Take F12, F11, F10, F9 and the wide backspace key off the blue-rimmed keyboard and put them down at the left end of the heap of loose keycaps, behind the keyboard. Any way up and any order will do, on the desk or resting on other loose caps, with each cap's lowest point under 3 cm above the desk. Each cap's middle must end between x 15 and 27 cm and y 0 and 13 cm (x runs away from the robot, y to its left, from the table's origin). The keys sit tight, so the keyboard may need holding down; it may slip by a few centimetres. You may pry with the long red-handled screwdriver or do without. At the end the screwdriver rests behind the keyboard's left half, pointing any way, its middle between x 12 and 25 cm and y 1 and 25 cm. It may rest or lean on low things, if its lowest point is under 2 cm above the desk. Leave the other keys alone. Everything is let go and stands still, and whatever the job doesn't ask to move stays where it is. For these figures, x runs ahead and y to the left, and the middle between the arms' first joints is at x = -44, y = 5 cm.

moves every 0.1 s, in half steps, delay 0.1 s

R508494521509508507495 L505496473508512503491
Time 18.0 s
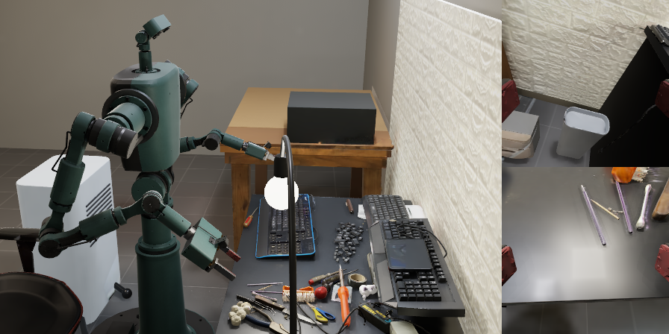C520 R491698595577563492487504401086e372681601 L534694800593537492502474403086e398686807

R515494545516518514495 L512490446515524504492
R524486574525528521487e641556557 L518488424519534506484
R535478597535536526489e687550586 L520486407525540507486
R546476602535538528485 L521484403527542507483
R545480600536538530488 L524484405525542507486
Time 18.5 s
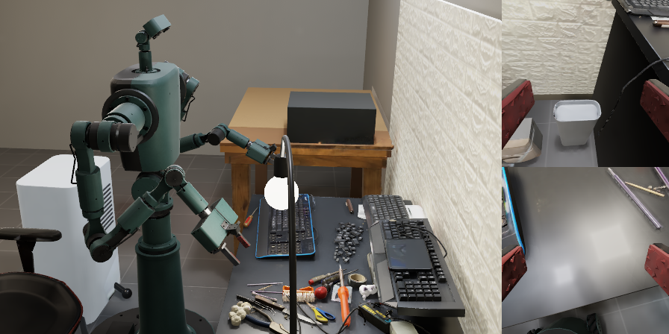C520 R498694614559580490456522413066e403688618 L537693780584548472472493404059e414689818

R551480599537538528484 L523488403525542509482
R555484596537538528488 L521488403527542507486
R557488594536536530486 L524488405527542507484
R561490592536536530489 L524490407525542507487
R566494589538538530488 L524488405525542507486
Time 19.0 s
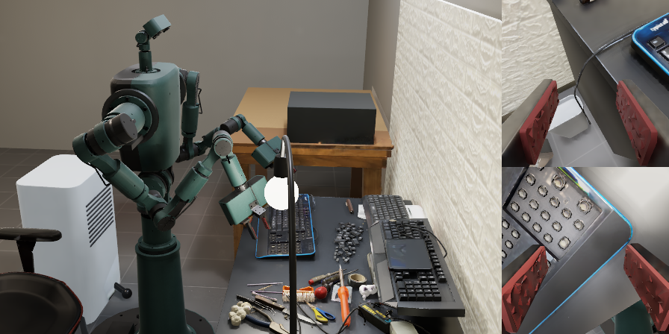C520 R513691639533594504421530447043e440677643 L542692753563564456436511424032e450687823

R568498587538536530491 L522492405527542507490
R574500582536536530489 L524492405525542507487
R577504578536538530491 L524494405525542507489
R581508573535536528489 L523494403525542507490
R580510569535536528491 L519496403523542509493
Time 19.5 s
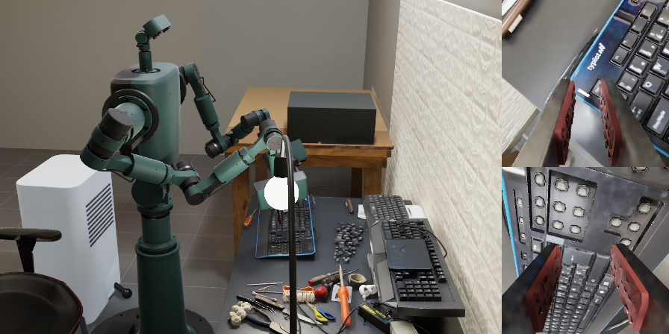C520 R531691658513595527403517486026e459662650 L547693731541579454413519455011e480675815

R560508554527526521493 L518498426519532508491
R540508534516516514495 L514496442515522504493
R518504518509506507500 L509494469506512501500
R503502506e503502490 L505494491
R498504504e499506492
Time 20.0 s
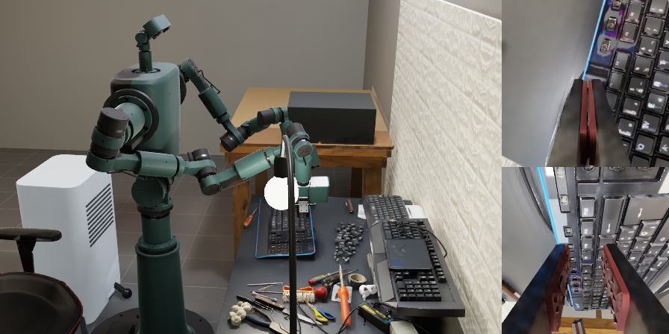C520 R543692668507590542400505505018e470653646 L550693715526587458404519479000e495663801

R498504504
R498504502
R498504502
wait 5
R500506498 L500514500
R500512498 L500530500
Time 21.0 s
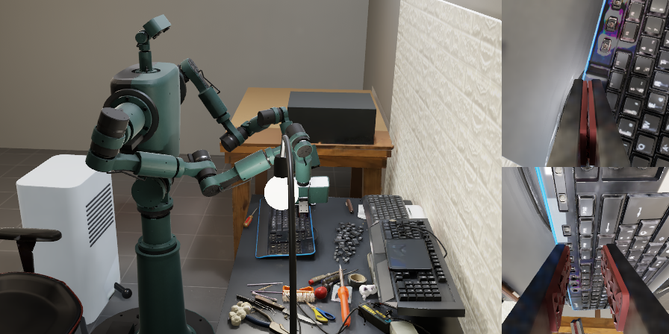C520 R543693668506590542400504505018e470654645 L550693715526587457404519479000e495663801

R500520496 L502530500
R500526496 L504524498
R498524496 L502520498
R498522496498502500500e494516485 L498516500
R500516498e496514482 L496514502
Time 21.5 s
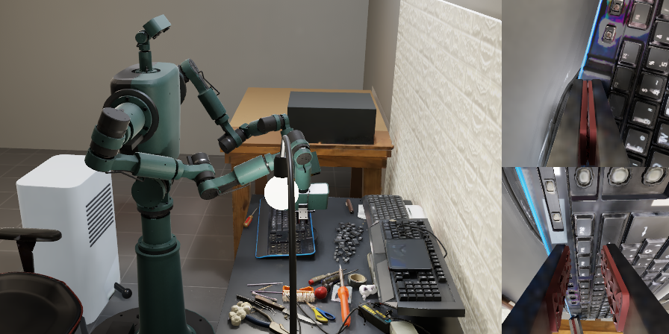C520 R543699667506591542400504506018e469656644 L550700715526587457404518479000e493666802

R500510498 L494512505e485516496
R500504500 L496506504e487512495
L498502502
hold
hold
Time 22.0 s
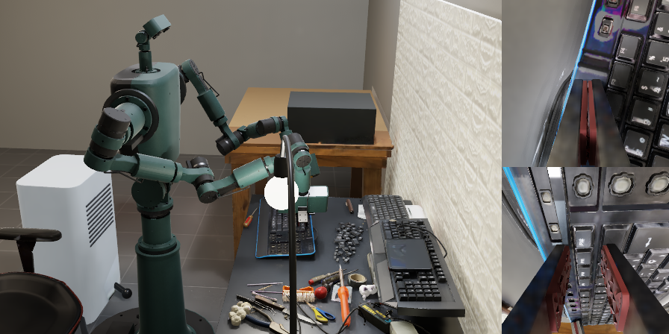C520 R543700667506591542400504506018e468658642 L550701715527586457404519479000e491668801

hold
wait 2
R502504500 L496504502
R502508500 L496506502
R500510500 L498504502
R500510500
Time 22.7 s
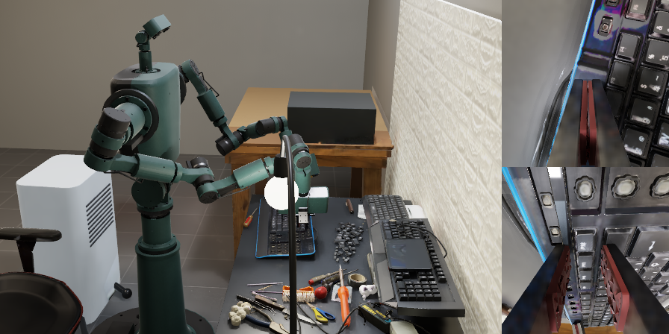C520 R543701667506591542400504506018e468658642 L550701715527586457404519479000e491668802

R500504500
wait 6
R500498500
R500500500500500500482
R500502500500500500482
R500496500500500500490
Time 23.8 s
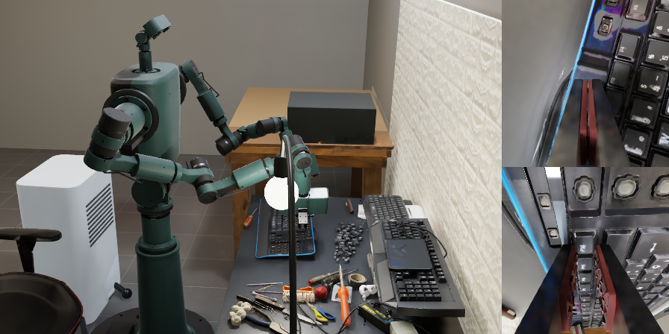C520 R543701667506591542400504506010e468658642 L550701715527586457404519479000e491668802

R500492500500500500490
R500490500500500500490e503502488
R500490500e502504486
R500494498500500500514
R500498498500500500506
R500510500
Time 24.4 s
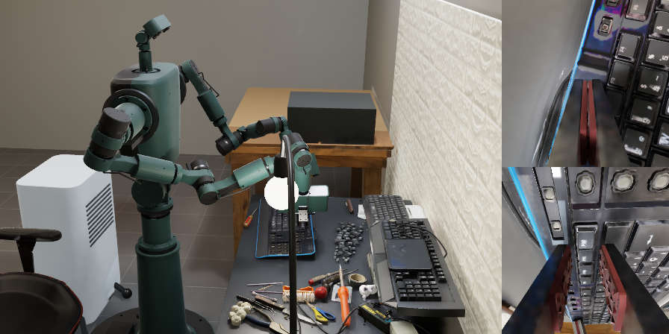C520 R543699667507591542400504506019e469658640 L550701715527586457404519479000e491668802

R500520500
R500512500500500500483
R500502500500500500483
R502496500500500500489
R502492500500500500489
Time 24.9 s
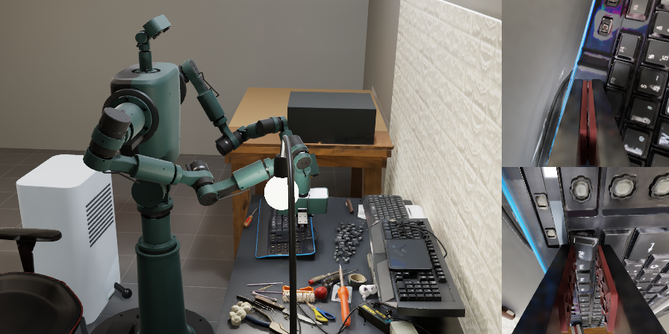C520 R543701667506591542400504506011e469659640 L550701715527586457404519479000e491668802

R500488500500500498489e503502488
R500484500e503502488
R500480498
R500476498
R500486500
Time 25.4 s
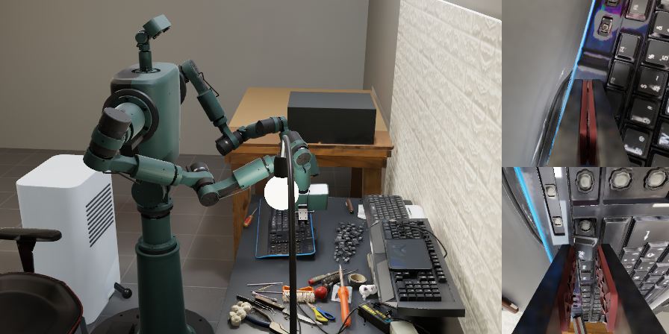C520 R543697667507591542400505506011e469658639 L550701715527586457404519479000e491668802

hold
hold
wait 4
R515496506498508498490
R530492515498516496490
R560494534493536489490
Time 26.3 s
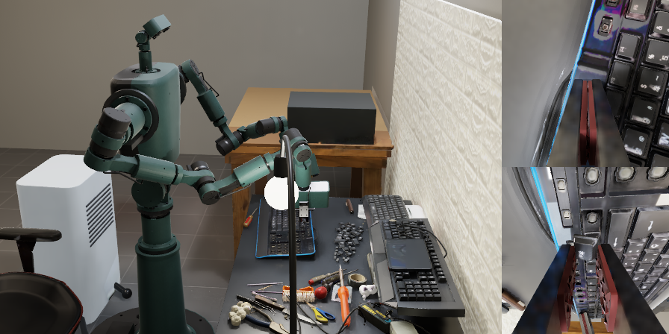C520 R546696668510591540401506512011e470656640 L550701715527586457404519479000e491668802

R588500548486552483490
R593518554486552483490
R592534550486552483490
R562538533490536487490
R532538521495516492490
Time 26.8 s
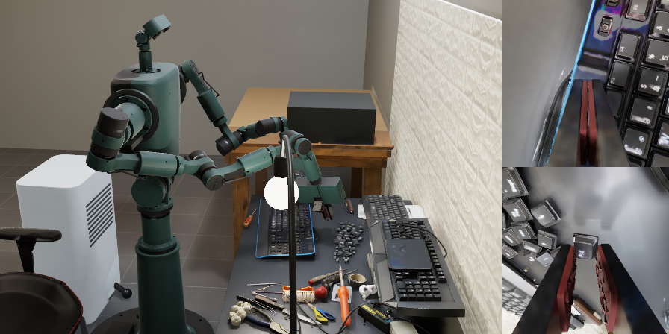C520 R569701681538591519419523554011e472649646 L550701715527586457404519479000e491668802

R515530508496508498490
R504522502
R500510500500500500514
R500502500500500500506
hold
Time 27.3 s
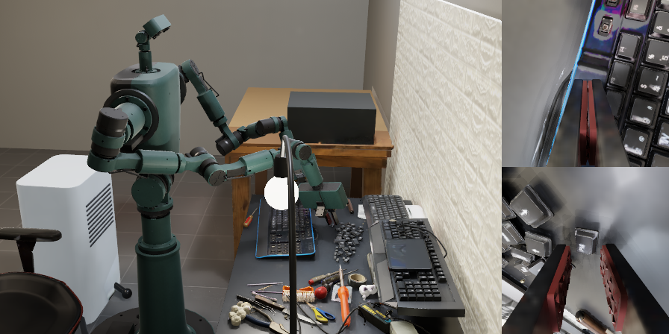C520 R570706682539591516421524557020e473647647 L550701715527586457404519479000e491668802

Re501504490
Re501506490
hold
hold
hold
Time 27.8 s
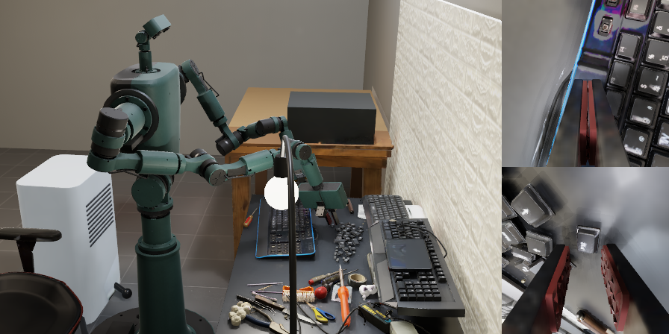C520 R571706682539591515421524557018e473647646 L550701715527586457404519479000e491668802

hold
R492480497502494502500
R483462494504490502500
R450462483507468509500
R418462473512446517500
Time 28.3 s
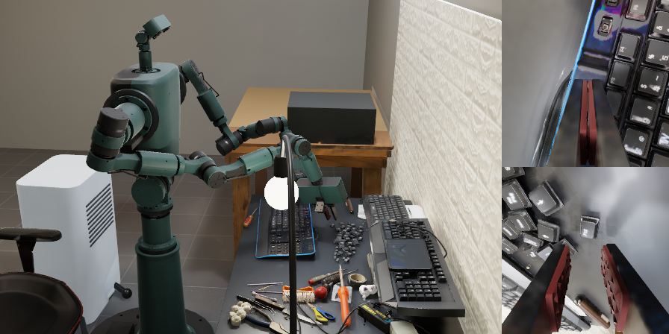C520 R567700681536591521416522550018e472649645 L550701715527586457404519479000e491668802

R401482465514442519500
R397496463516442518500
R427510474511462513500
R458518485505480508500
R479518494502490504500e496514480
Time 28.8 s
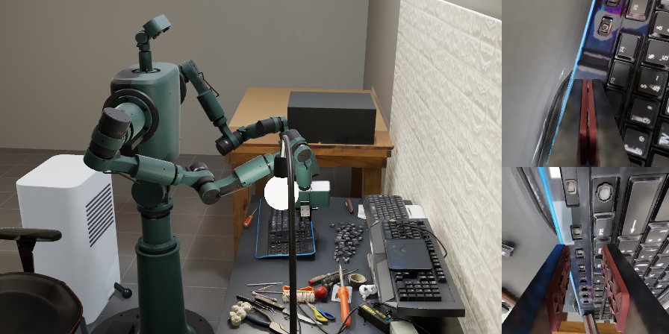C520 R544699672507591542400505506018e470658638 L550701715527586457404519479000e491668802

R496514500e498510484
R500510500
R500508500
R498506500
R498502502
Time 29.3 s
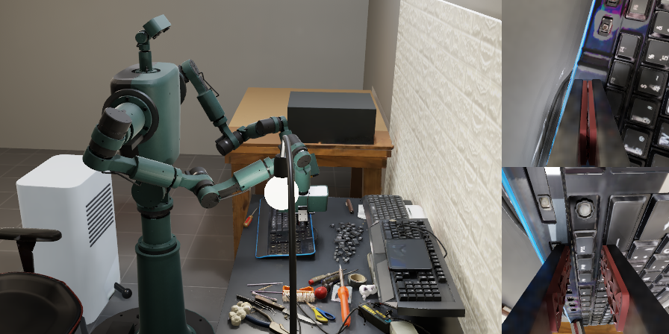C520 R543701672506590542400504506018e469659636 L550701715527586457404519479000e491668802

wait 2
R500498502
hold
R500500500500500500482
R500500502500500500482
R498496502500498500491
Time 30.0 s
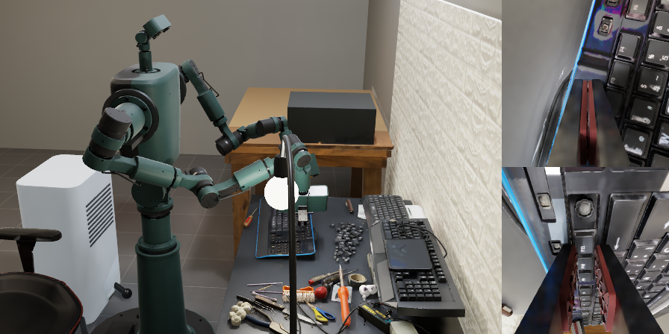C520 R543701672506590542400504506010e469659636 L550701715527586457404519479000e491668802

R498492502500498500491
R500490502500500500490
R500490500
R498494500500500500514
R498498502500498500506
R500508502
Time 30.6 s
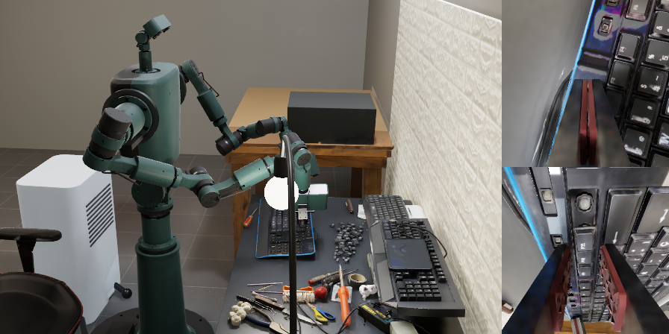C520 R543700672506590542400504506019e469659636 L550701715527586457404519479000e491668802

R500518502
R498510502500500500483
R498500500500500500483
R500496500500500498489e503502488
R500490502500500498489e505500487
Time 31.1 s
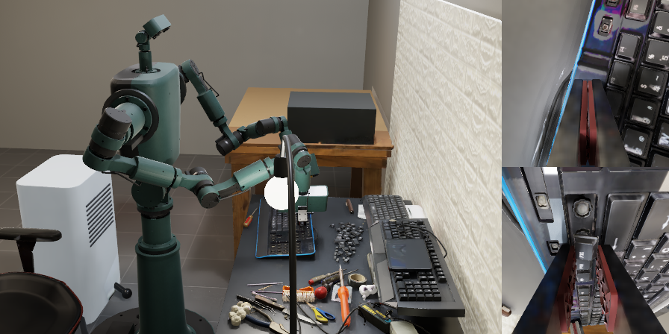C520 R543701672506590543400504505011e469659636 L550701715527586457404519479000e491668802

R500488500498500500489
R500484502
R498478502
R498474502
R500486502
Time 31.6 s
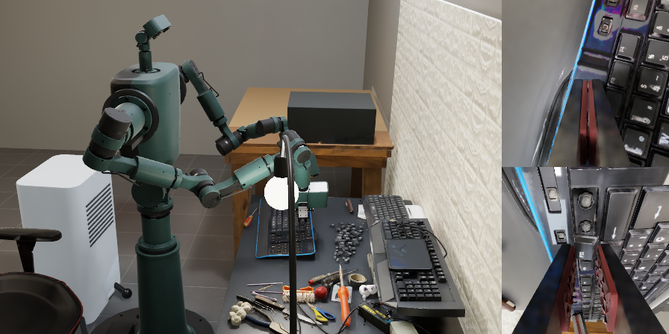C520 R543697671507591542400505506011e470659635 L550701715527586457404519479000e491668802

hold
hold
hold
hold
hold
hold
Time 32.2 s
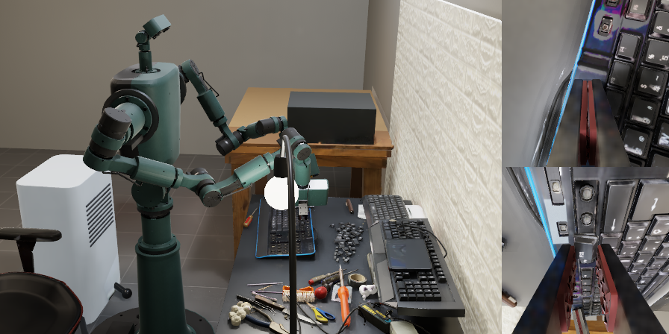C520 R543696672507591542400505506011e471658636 L550701715527586457404519479000e491668802

R515496508500508498490
R530492517497516494490
R560496535492534487490
R588500552492550479490
R595518556491552477490
R593538554490550479490
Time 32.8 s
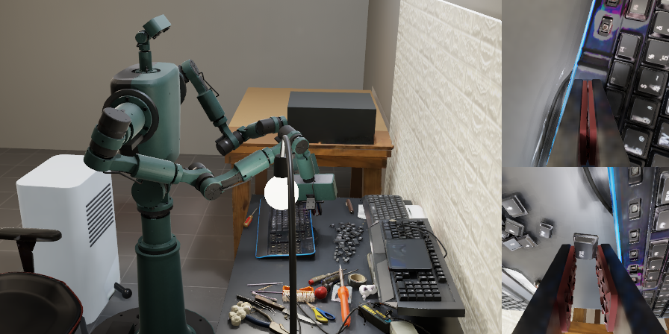C520 R559696680529590532408517536011e471655641 L550701715527586457404519479000e491668802

R563540539492534487490
R535534522495518492490
R515526508498508496490
R502520500
R500510500500500500514
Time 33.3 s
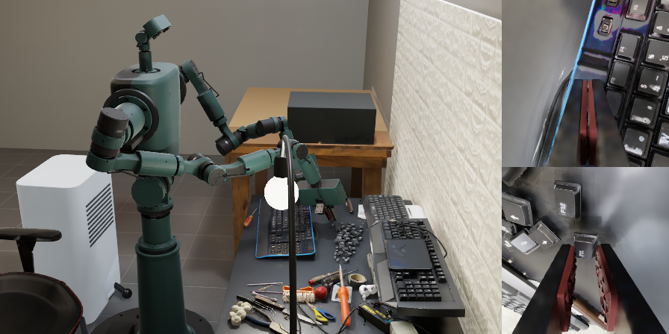C520 R571705687543588519421526555011e472648646 L550701715527586457404519479000e491668802

R500504500500500500506
hold
hold
hold
hold
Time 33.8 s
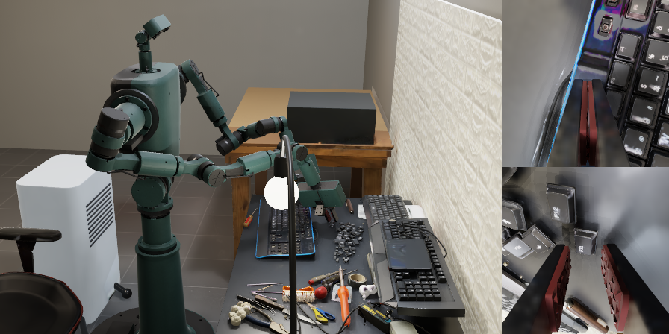C520 R571706687543588519421526555018e472649646 L550701715527586457404519479000e491668802

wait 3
R494480497500494502500
R485462494500490504500
R449460480505468511500
R418460467510448519500
R401480459513446523500
R397496457511446523500
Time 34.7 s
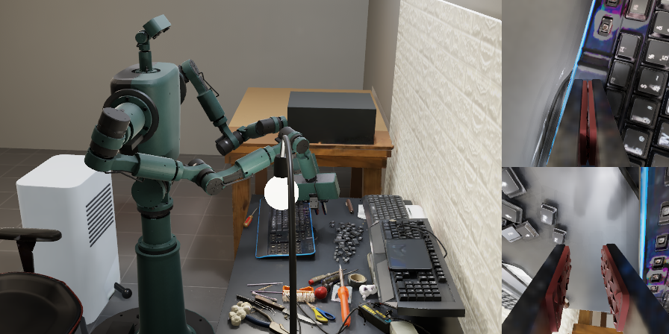C520 R555696681522591536404514524018e471654641 L550701715527586457404519479000e491668802

R428510468508464515500
R460518480505480508500
R479518490502490504500
R496514498
R500512500
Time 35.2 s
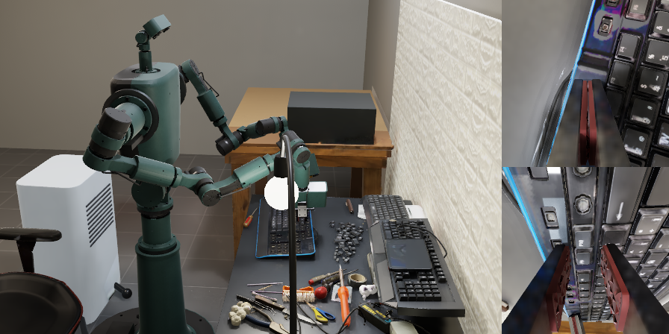C520 R543700676507590542400505505018e470659637 L550701715527586457404519479000e491668802

R500510500
R500504500
hold
hold
hold
R500502500498500500482
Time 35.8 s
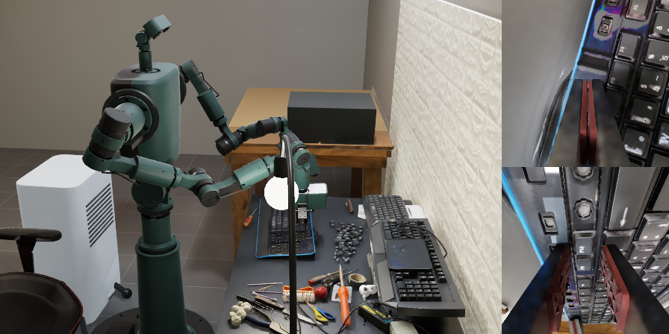C520 R543701676507590542400505505018e469659637 L550701715527586457404519479000e491668802

R500502500500500500482
R500498500500500500490
R500494500500500500490
R500490500500500500490
R500490500
R500494500500500500514
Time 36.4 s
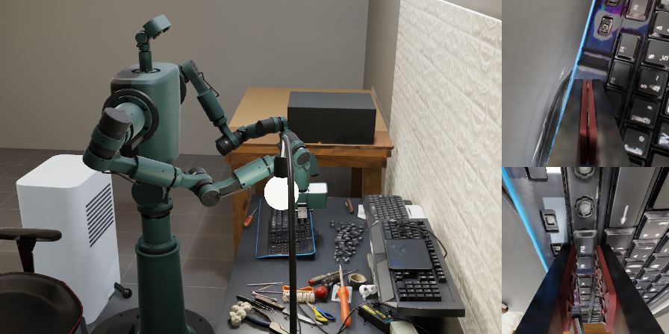C520 R543701677507590542400505505010e469659637 L550701715527586457404519479000e491668802

R500496500500500500506
R500506500
R500516500
R500510500500500500483
R500502500500500500483
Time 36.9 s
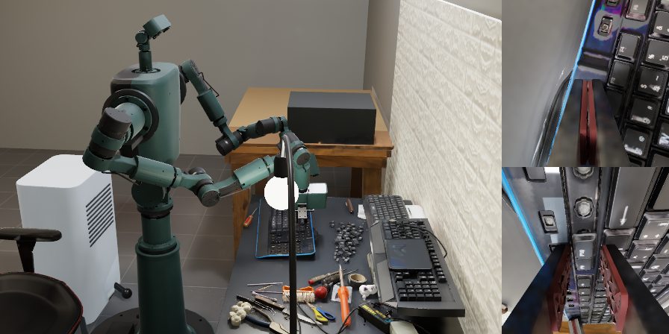C520 R543701677506590542400505505011e469659637 L550701715527586457404519479000e491668802

R502496500500500500490
R502490500500500500490
R500484500500502500490
R500482500e505498489
R500480500e509494489
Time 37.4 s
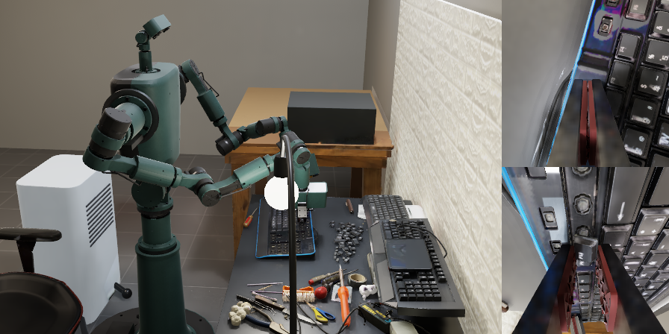C520 R543699677506590542400504506011e470658637 L550701715527586457404519479000e491668802

R500476498
R502484500
R502496500
hold
hold
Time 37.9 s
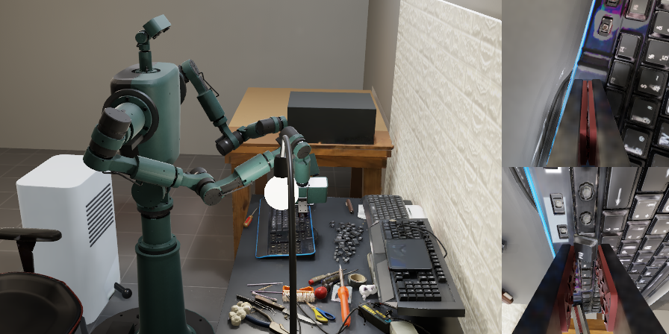C520 R544696676507590542400505506011e471657636 L550701715527586457404519479000e491668802

R513496511500506496490
R528492519497514492490
R563494539496534484490
R593500556495550476490
R594518564493550475490
R591534560493548475490
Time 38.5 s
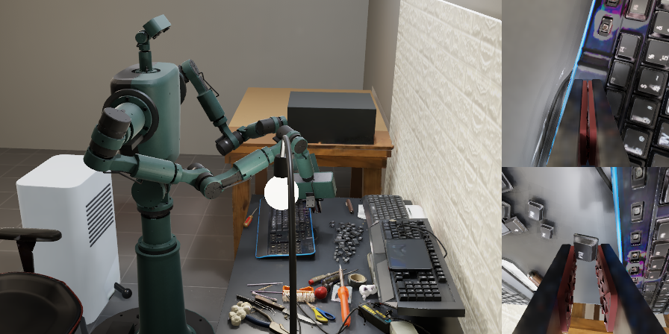C520 R562697687534589531411521540011e470654642 L550701715527586457404519479000e491668802

R563536541496532482490
R535534524497516490490
R517528508498506496490
R504520502
R500512500500500500514
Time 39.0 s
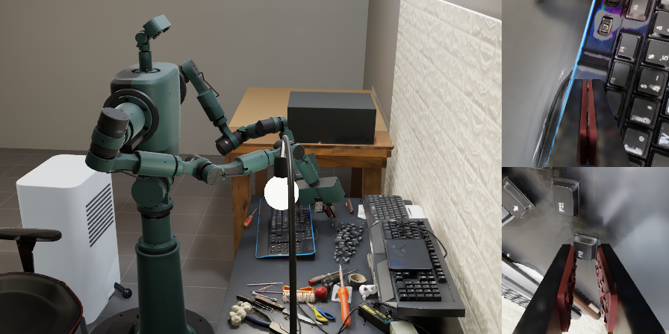C520 R572706693546586522420529553011e471648648 L550701715527586457404519479000e491668802

R500502500500500500506
hold
hold
hold
hold
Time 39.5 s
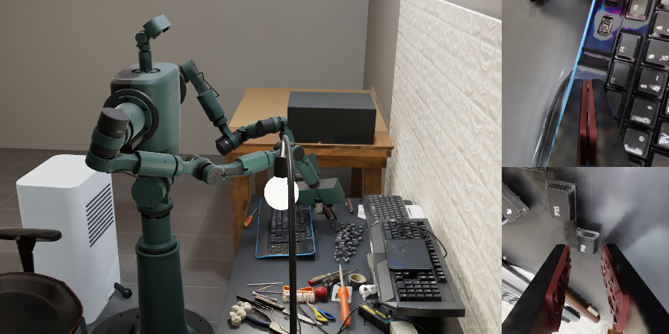C520 R572706694546586522420529553018e471649647 L550701715527586457404519479000e491668802

hold
R492482497500496502500
R485462492500492504500
R449460476504470514500
R415466461507450523500
R402482451507450527500
R396498449507448527500
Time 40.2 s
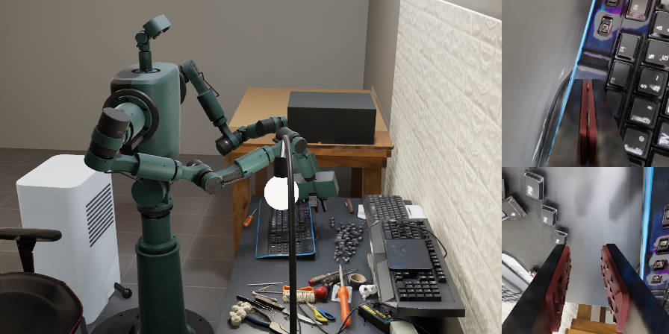C520 R558697688527590535406518529018e470653643 L550701715527586457404519479000e491668802

R428510464506464519500
R457518477503482512500
R479518490500492504500
R496514498
R500512500
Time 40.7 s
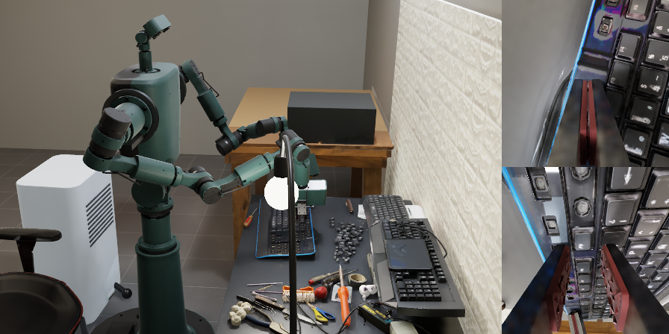C520 R544700681507590542400505506018e470657637 L550701715527586457404519479000e491668802

R500510500
R500506500
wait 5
R500498500
hold
R500500500500500500483
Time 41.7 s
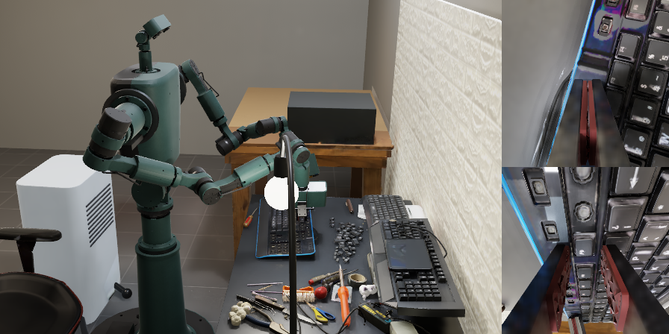C520 R544701681507590542400505506018e470658637 L550701715527586457404519479000e491668802

R500500500500500500483
R500496500500500500490
R500494500500500500490
R500492500500500500490
R500490500
R500492500500500500514
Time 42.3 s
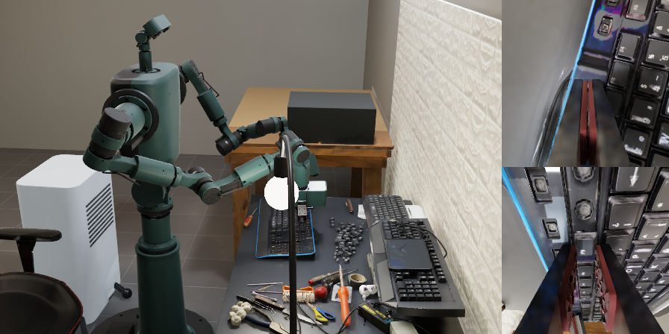C520 R544700681507591542400505506010e470658637 L550701715527586457404519479000e491668802

R500498500500500500506
R500508500
R500516500
R500510500500500500483
R500502500500500500483
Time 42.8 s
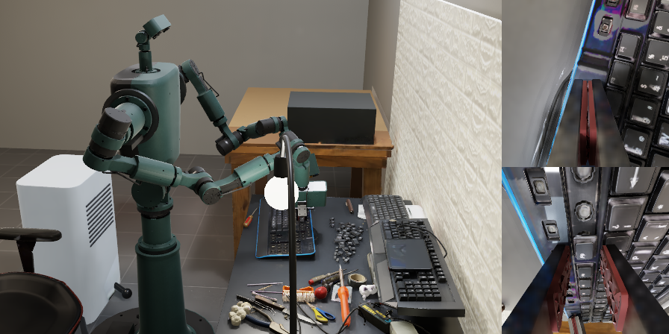C520 R544701681507590542400504506011e470658637 L550701715527586457404519479000e491668802

R500494500500500500489
R500490500500500500489e505498489
R500486500500500500489e507496489
R502484498
R500480500
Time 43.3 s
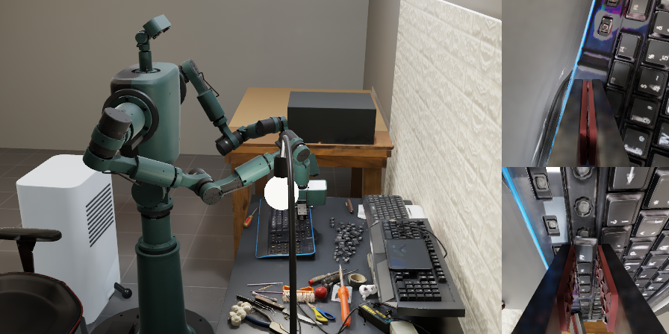C520 R544700681507591542400505506011e470657636 L550701715527586457404519479000e491668802

R500474500
R500484500
hold
hold
hold
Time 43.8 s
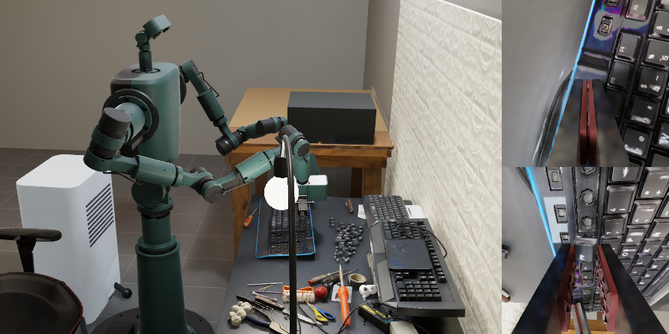C520 R544696680507591542400505506011e471656637 L550701715527586457404519479000e491668802

hold
R515496510500508496490
R531492521499514492490
R563496543500530480490
R592500562499548470490
R594518568499548470490
R592534566499546470490
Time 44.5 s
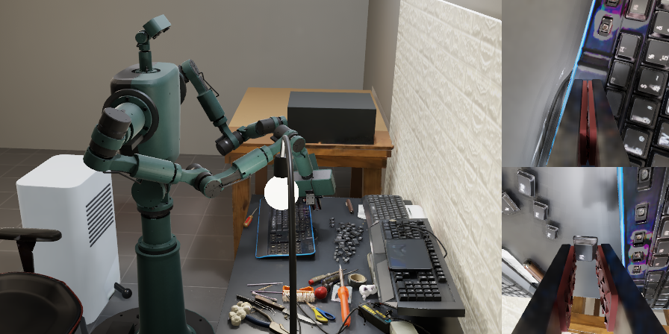C520 R560696691533587535408521534011e470654642 L550701715527586457404519479000e491668802

R561538545498530480490
R533534526499514488490
R517528510499508494490
R504522502
R500512500500500500514
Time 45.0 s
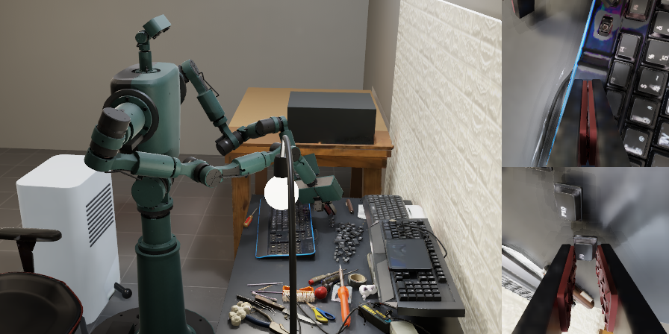C520 R572706699551582526421533552011e469650649 L550701715527586457404519479000e491668802

R500502500500500500510
hold
hold
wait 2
R491482493500494502500
R480462484500490504500
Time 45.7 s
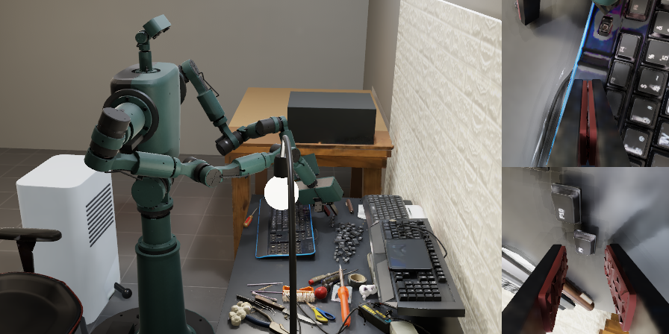C520 R572705699551582526421533551022e469651648 L550701715527586457404519479000e491668802

R438462447500472516500
R398466413501454528500
R384480396503450530500
R375500389501450528500
R410512417500466520500
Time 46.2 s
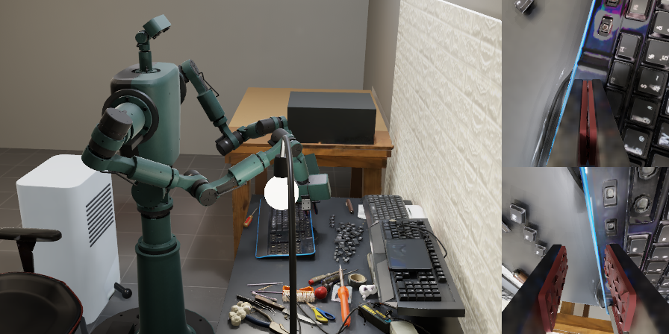C520 R545697677517590540402513514022e467661638 L550701715527586457404519479000e491668802

R446522450499482512500
R475512479501492506500
R496504496
hold
hold
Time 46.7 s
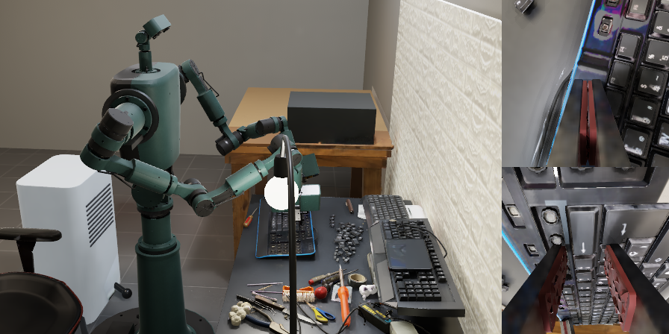C520 R538700670509591541400507506022e465665632 L550701715527586457404519479000e491668802

hold
R500504502
R501510506
R500512504
R500510500
R500504500
